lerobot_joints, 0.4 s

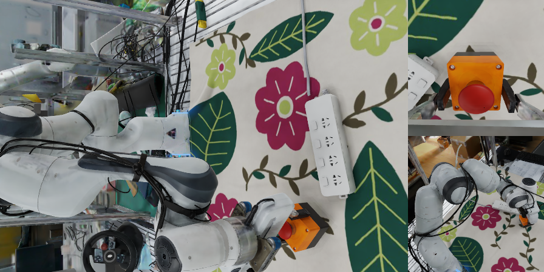R joints -12 25 -10 -122 8 146 53, 529 -213 72, 0 1 -100, -59 -81 -1, 72. Camera 1058 -13 673, -83 0 -56, 56 0 -83
{"j1.pos": -11.8, "j2.pos": 24.8, "j3.pos": -9.9, "j4.pos": -122.2, "j5.pos": 8.1, "j6.pos": 145.7, "j7.pos": 53.0, "grip.pos": 90}

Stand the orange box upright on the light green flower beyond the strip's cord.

{"j1.pos": -11.5, "j2.pos": 24.5, "j3.pos": -10.2, "j4.pos": -122.8, "j5.pos": 7.2, "j6.pos": 146.0, "j7.pos": 53.4, "grip.pos": 77}
